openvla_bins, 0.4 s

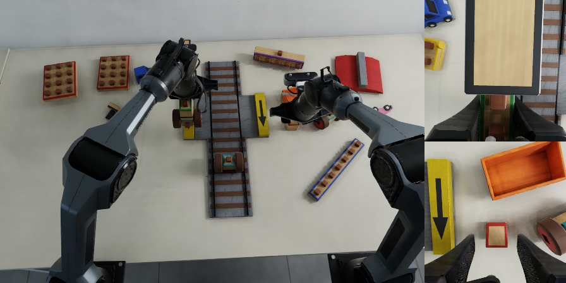R 232 -67 888, -1 19 98, 100 -4 2, 56. L -69 -124 841, -1 17 99, 100 -3 1, 31. Camera 827, 0 -43 -90

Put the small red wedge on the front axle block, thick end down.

128 132 137 128 128 128 143 128 128 128 128 128 128 0
